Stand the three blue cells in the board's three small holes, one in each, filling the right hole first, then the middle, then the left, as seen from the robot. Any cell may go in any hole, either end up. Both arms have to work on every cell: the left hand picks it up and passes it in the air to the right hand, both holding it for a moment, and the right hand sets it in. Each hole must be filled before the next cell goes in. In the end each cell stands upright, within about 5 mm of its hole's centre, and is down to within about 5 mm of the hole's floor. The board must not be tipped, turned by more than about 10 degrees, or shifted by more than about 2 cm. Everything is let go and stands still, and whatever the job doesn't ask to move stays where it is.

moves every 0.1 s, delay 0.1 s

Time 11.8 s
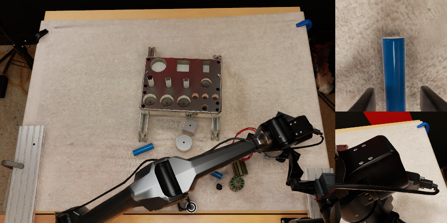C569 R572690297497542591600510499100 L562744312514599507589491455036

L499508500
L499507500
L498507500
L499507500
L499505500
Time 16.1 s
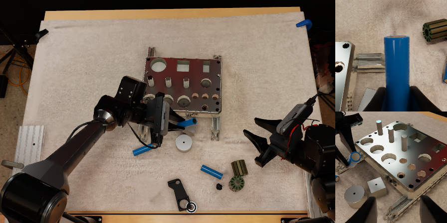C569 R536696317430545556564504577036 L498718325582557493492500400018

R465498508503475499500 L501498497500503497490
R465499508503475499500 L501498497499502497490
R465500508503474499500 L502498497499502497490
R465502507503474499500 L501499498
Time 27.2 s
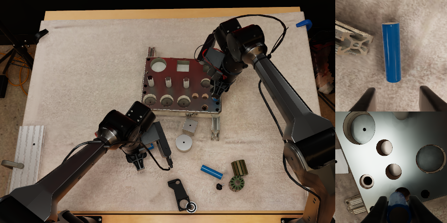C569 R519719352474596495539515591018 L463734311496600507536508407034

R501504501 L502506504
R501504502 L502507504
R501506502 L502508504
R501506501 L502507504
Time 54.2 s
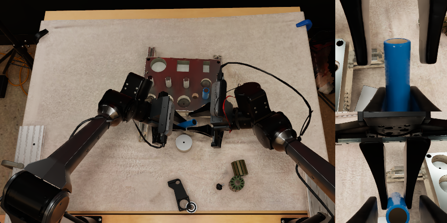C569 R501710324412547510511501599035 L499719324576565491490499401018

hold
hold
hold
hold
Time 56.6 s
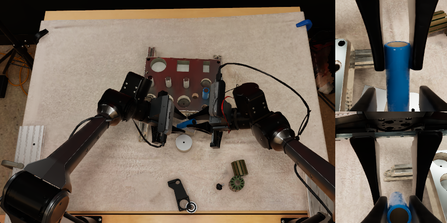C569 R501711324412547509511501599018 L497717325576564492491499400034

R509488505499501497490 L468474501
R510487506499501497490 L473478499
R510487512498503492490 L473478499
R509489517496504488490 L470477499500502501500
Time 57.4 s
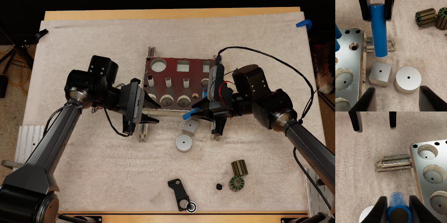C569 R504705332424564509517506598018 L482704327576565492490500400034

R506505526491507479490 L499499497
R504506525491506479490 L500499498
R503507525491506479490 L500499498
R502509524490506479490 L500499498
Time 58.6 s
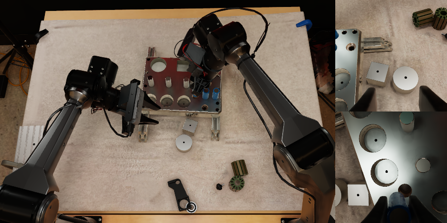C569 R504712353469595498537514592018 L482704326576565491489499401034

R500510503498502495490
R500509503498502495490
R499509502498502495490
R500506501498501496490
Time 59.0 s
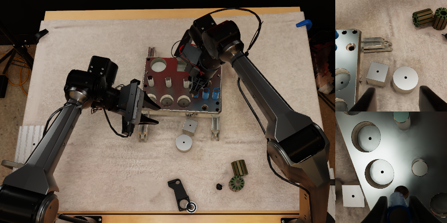C569 R504715354473596497538514591018 L482704326576565491489499401034

R500504500499501497490
R501502499
hold
hold
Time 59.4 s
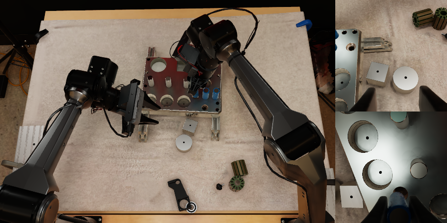C569 R504716354475597496539514591018 L482704326576565491489499401034

R501502499
R501504499
R500506499
R500508499500500498490
R500509499
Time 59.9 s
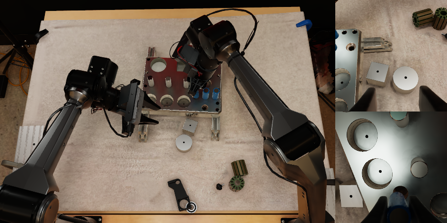C569 R504717354476597496539513591018 L482704326576565491489499401034

R500510500
R499511501
R499510502
R498508504
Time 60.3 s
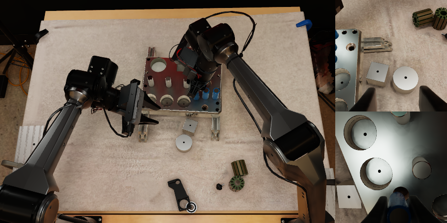C569 R504719354477597496539513591018 L482704326576565491489499401034

R497507505
R497507505
R496507506
R498508503502500501490
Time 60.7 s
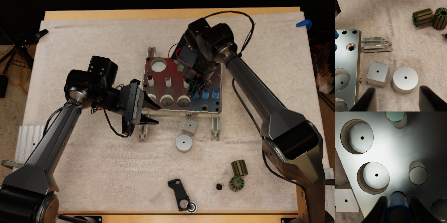C569 R503720355476597497539512591018 L482704326576565491489499401034

R500508501504500503490
R501506498507500505490
R501505497509500506490
R501504498507500505490
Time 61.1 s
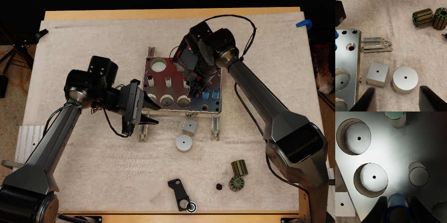C569 R504722354474596502539508592018 L482704326576565491489499401034

R502504498507500505490
R503504497508500505490
R502504496508500505490
R502504497507500504490
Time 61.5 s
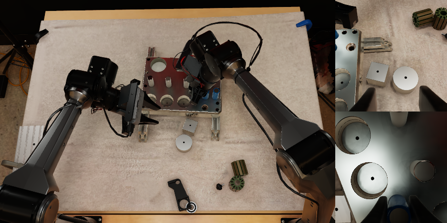C569 R504724353469595510539503592018 L482704326576565491489499401034

R502502498504500503490
R501502499
hold
R501502499
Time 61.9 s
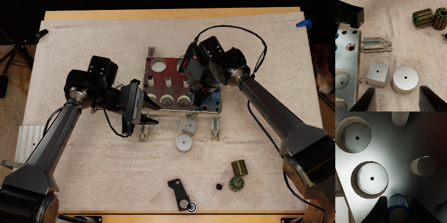C569 R505724353467594514539500592018 L482704326576565491489499401034

R501502499
R501502499
hold
hold
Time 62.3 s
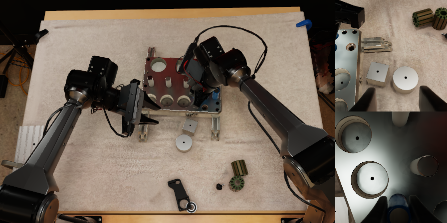C569 R505724353467593514539500592018 L482704326576565491489499401034

hold
hold
R500501499500500500519
R500501499500500500519
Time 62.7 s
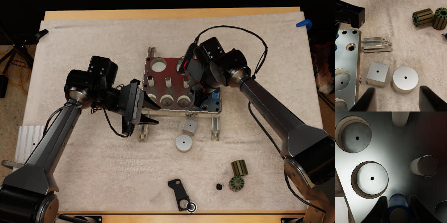C569 R505724353467593514539500592021 L482704326576565491489499401034

R500501499499500500514
R499498501
R498497502
R498497502
R499497502
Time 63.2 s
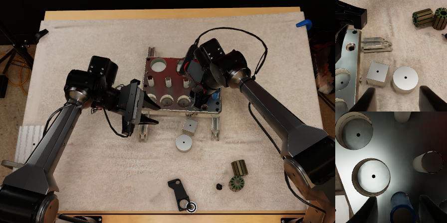C569 R505725352467593514539500592035 L482704326576565491489499401034

R500486501
R500476499
R505461496
R511451493
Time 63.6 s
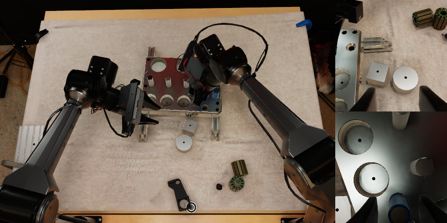C569 R505719353467593513539501592035 L482704326576565491489499401034

R525450488
R538453484
R532470489
R519486493
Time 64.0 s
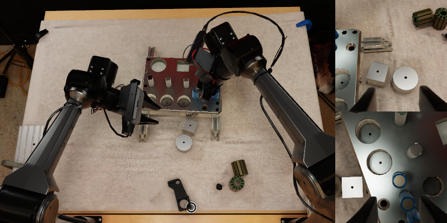C569 R512703349466593514539500592035 L482704326576565491489499401034

R508498496
R504502496
R504501497
R504501497
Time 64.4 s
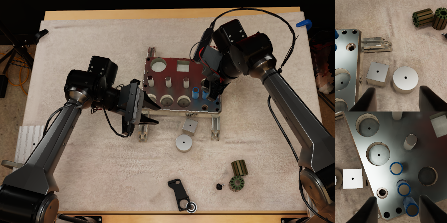C569 R514703349466593514539500592035 L482704326576565491489499401034

R503500498
R502499499
R501498500
hold
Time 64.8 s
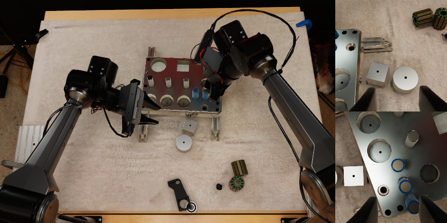C569 R514703348467593513539500592035 L482704326576565491489499401034

hold
hold
hold
hold
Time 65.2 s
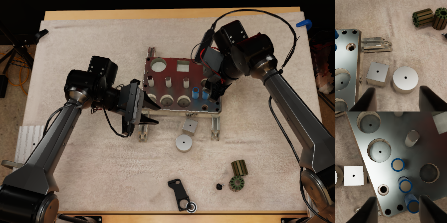C569 R514703348467593513539501592035 L482704326576565491489499401034

hold
hold
hold
hold
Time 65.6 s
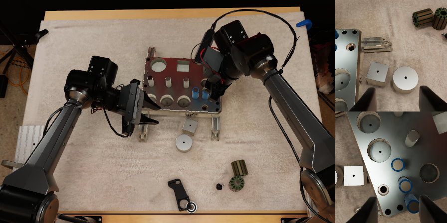C569 R514703348467593513539501592035 L482704326576565491489499401034

hold
hold
hold
hold
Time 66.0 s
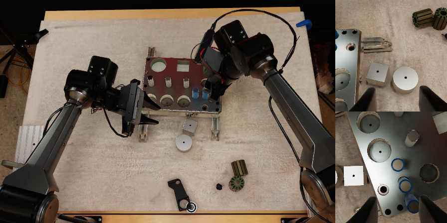C569 R514703348467593513539501592035 L482704326576565491489499401034

done
